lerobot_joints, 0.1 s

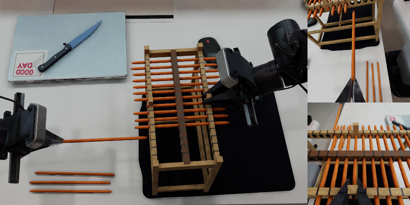R joints 2 108 95 -72 -59 -85, 360 -134 201, -2 86 -51, 100 1 -1, 12. L joints 3 87 68 -63 54 94, 291 176 180, 10 -80 -59, -99 0 -16, 5. Camera 0 2 830, 49 -3 -87, -6 -100 1
{"right_j1.pos": 2.1, "right_j2.pos": 107.6, "right_j3.pos": 94.7, "right_j4.pos": -72.1, "right_j5.pos": -59.2, "right_j6.pos": -85.2, "right_grip.pos": 14, "left_j1.pos": 2.8, "left_j2.pos": 86.6, "left_j3.pos": 67.6, "left_j4.pos": -63.3, "left_j5.pos": 54.0, "left_j6.pos": 94.2, "left_grip.pos": 5}

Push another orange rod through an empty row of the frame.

{"right_j1.pos": 2.1, "right_j2.pos": 107.6, "right_j3.pos": 94.7, "right_j4.pos": -72.1, "right_j5.pos": -59.2, "right_j6.pos": -85.2, "right_grip.pos": 0, "left_j1.pos": 2.9, "left_j2.pos": 86.2, "left_j3.pos": 67.9, "left_j4.pos": -63.3, "left_j5.pos": 56.1, "left_j6.pos": 94.2, "left_grip.pos": 0}
